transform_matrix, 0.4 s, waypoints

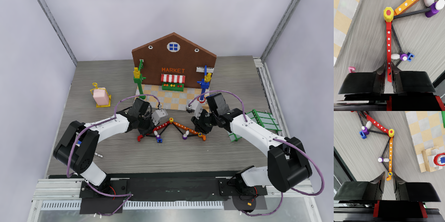R 256 -121 85, 27 58 -76, 89 -46 -3, 22. L 271 103 24, 25 -48 -84, -89 -46 0, 12. Camera -162 7 966, 50 1 -87, -1 -100 -2
right matrix: 0.369 0.888 0.274 0.256 0.669 -0.459 0.585 -0.121 0.645 -0.032 -0.763 0.085; gripper: 0.022
left matrix: 0.390 -0.886 0.251 0.271 -0.746 -0.464 -0.478 0.103 0.540 -0.001 -0.842 0.024; gripper: 0.012

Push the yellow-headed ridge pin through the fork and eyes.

right matrix: 0.390 0.879 0.275 0.260 0.698 -0.477 0.534 -0.120 0.601 -0.016 -0.799 0.067; gripper: 0.021
left matrix: 0.390 -0.886 0.249 0.271 -0.746 -0.463 -0.478 0.103 0.539 0.001 -0.842 0.024; gripper: 0.000
